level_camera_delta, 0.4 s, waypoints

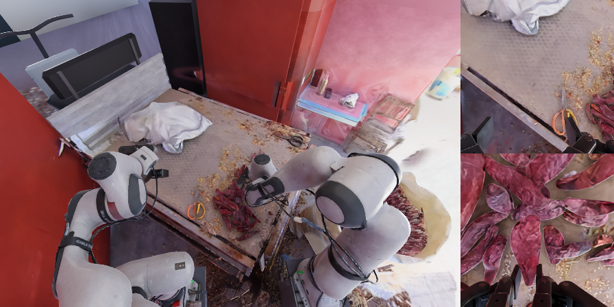R 128 1012 505, 0 100 -1, 53 0 85, 23. L -325 691 446, -4 87 49, 100 0 7, 89. Camera 1093, -1 78 63, 100 1 0

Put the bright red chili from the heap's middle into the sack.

R502485499500500499500
